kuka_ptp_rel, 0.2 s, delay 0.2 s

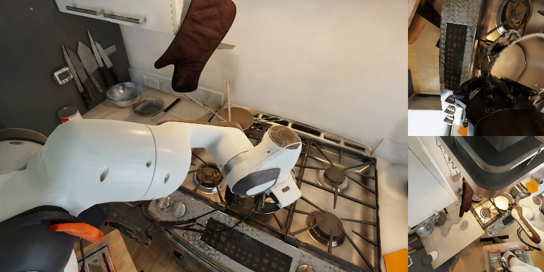R joints -8 1 1 -123 7 129 40, 563 -46 124, 7 9 -99, 78 61 11, 9. Camera 214 -251 788, 40 59 -70, 82 -57 -1

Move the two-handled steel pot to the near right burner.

PTP_REL {A1 -1.24, A2 2.73, A3 -0.96, A4 3.57, A5 0.70, A6 -1.00, A7 -2.64}
GRIP(0.4)
